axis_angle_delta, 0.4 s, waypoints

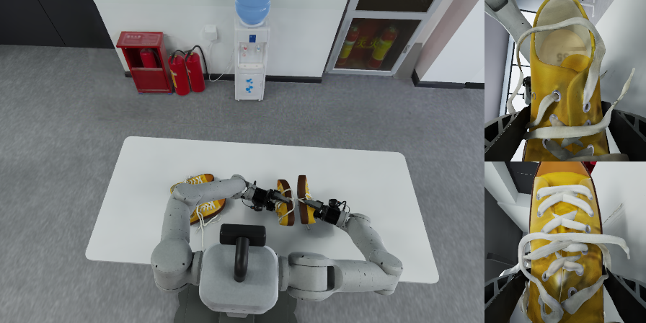R 367 -275 128, 40 91 -9, 7 -12 -99, 78. L 350 -199 127, -28 -96 -9, -11 13 -99, 76. Camera -144 -1 1321, 52 2 -86, 6 -100 2

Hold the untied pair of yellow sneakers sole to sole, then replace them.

right position: -0.7 0.8 0.6; rotation: 0.79 0.41 -0.46 6.1; gripper: 3.7
left position: 0.2 -0.9 1.0; rotation: -0.80 -0.41 -0.45 6.6; gripper: 3.6
